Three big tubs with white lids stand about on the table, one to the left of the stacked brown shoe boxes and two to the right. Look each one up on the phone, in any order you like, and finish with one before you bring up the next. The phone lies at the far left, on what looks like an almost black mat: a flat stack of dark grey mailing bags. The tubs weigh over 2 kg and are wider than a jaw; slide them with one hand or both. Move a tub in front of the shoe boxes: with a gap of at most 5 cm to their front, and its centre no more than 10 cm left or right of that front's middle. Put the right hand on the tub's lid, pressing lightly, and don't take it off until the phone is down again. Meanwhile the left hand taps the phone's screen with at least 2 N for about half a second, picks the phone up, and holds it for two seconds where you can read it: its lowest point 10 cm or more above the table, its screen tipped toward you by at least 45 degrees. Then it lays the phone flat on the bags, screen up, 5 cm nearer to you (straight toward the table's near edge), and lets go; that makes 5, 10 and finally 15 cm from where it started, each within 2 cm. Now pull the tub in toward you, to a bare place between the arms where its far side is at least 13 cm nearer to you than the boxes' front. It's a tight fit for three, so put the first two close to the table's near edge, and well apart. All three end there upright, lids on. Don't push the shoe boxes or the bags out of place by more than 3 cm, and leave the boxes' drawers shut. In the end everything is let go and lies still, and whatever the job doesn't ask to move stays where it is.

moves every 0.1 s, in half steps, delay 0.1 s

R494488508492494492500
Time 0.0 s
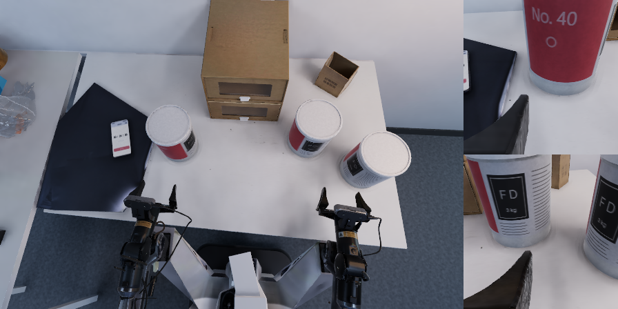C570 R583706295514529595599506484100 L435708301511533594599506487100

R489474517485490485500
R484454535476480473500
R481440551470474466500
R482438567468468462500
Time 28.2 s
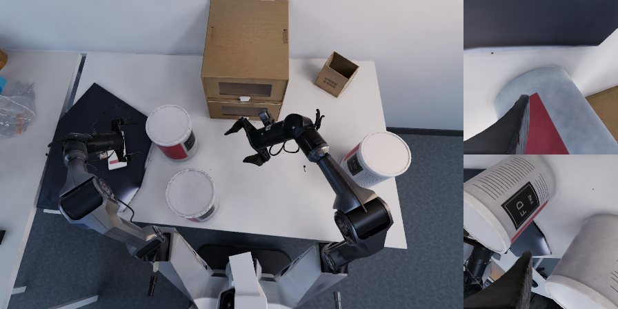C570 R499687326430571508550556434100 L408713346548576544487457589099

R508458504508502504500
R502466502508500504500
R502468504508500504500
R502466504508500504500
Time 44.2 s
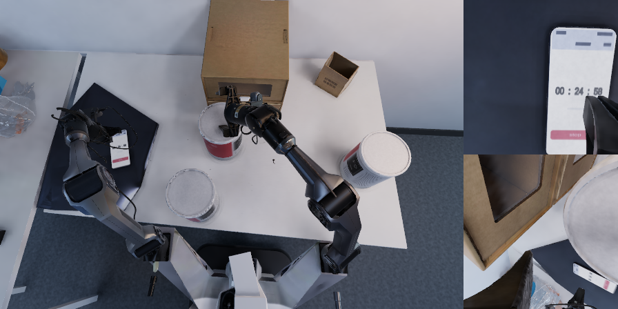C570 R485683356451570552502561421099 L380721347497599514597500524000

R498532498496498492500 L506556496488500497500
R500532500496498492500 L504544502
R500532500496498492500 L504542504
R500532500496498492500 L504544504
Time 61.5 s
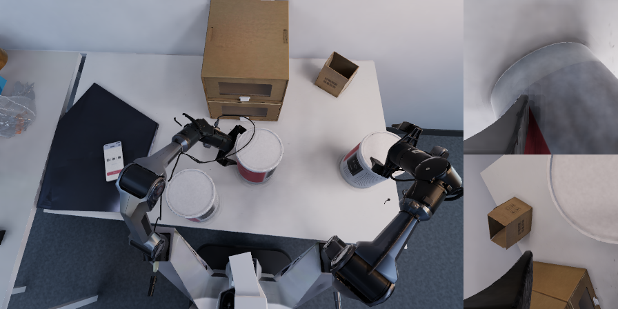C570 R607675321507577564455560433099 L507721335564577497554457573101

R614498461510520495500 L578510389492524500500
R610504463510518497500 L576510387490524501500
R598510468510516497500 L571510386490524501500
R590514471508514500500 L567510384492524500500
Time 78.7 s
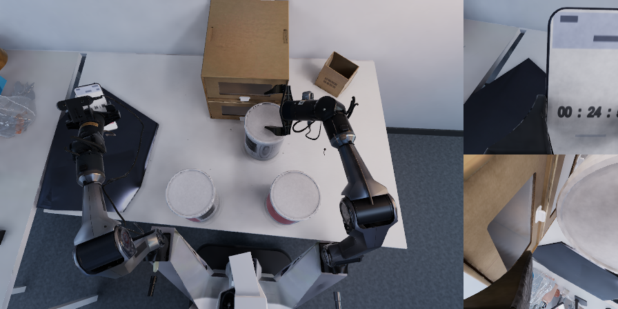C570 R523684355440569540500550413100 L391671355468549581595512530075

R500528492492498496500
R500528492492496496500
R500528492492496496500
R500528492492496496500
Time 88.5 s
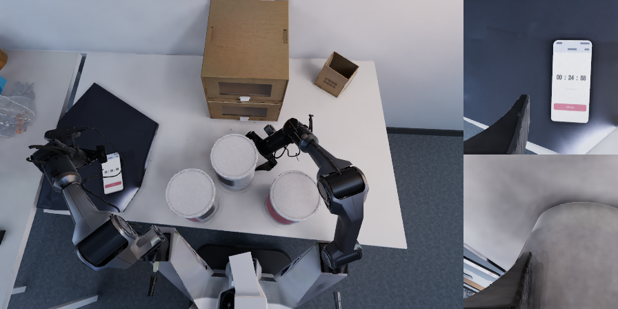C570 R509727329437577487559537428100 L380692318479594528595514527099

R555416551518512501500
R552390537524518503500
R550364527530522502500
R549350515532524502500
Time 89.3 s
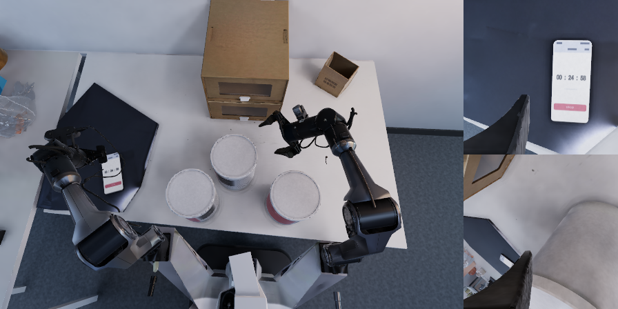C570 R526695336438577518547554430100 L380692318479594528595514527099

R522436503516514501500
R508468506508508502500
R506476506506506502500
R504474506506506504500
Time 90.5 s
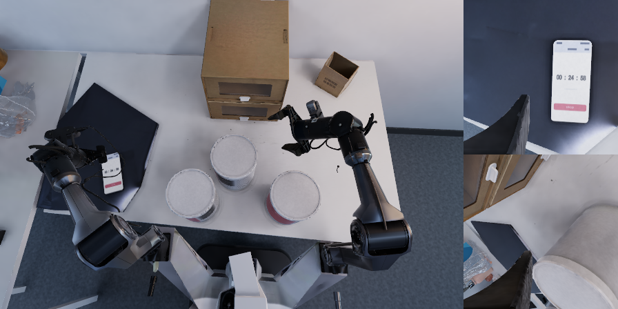C570 R530685336440574529542560432100 L380692318479594528595514527099

hold
hold
hold
hold
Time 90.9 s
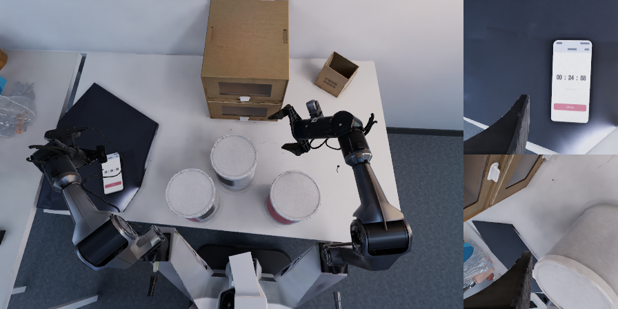C570 R530685336439574529541561432100 L380692318479594528595514527099

hold
hold
hold
hold
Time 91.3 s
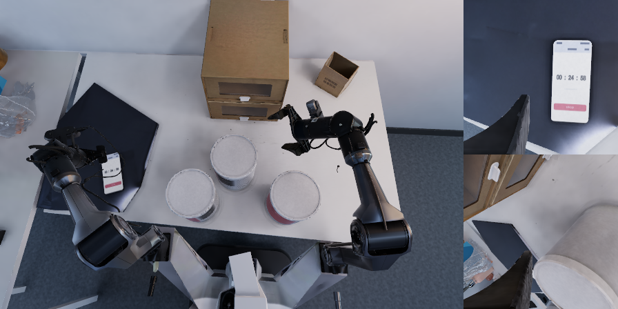C570 R530685336439574529542561432100 L380692318479594528595514527099

hold
hold
hold
hold
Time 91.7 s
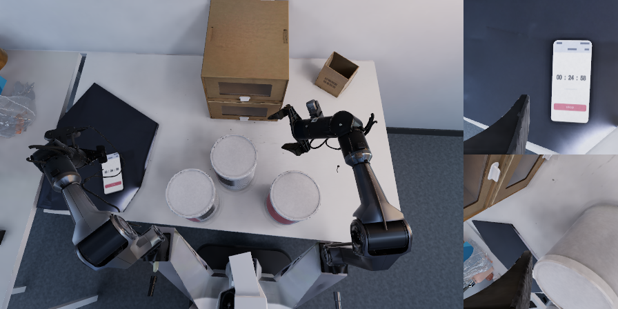C570 R530685336439574529542561432100 L380692318479594528595514527099

done
